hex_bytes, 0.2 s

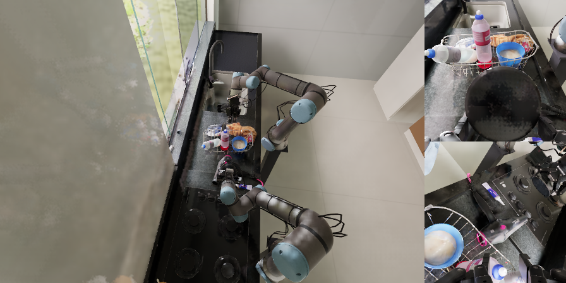R 138 1106 942, -12 74 -66, -70 -53 -48, 42. L 105 1193 573, 10 70 70, 99 0 -14, 87. Camera 1640, 0 82 57, 100 0 0

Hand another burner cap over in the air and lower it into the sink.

9369D2A017D683054E96A7FB7FE801800800800272
